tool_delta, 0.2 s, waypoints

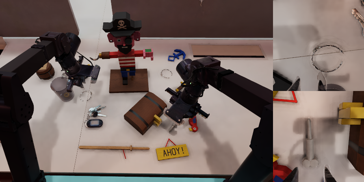R 162 628 300, -15 98 -14, -75 -1 66, 29. L -238 626 443, 10 99 2, -14 4 -99, 21. Camera 690, -1 84 54, 100 1 0

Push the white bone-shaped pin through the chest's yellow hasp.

R501497502502500500501 L500500500500500500499
